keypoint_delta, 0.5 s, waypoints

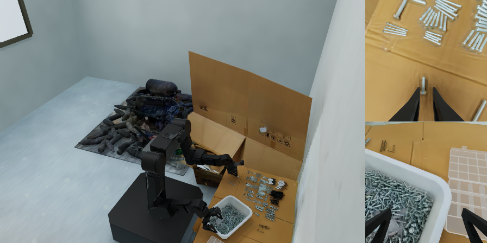R 214 1442 1028, 71 63 -30, -41 3 -91, 99. L 410 1517 1526, 52 86 -4, -8 0 -100, 17. Camera 1546, 0 56 83, 100 0 0

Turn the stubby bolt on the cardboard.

L503496500503499494504499503
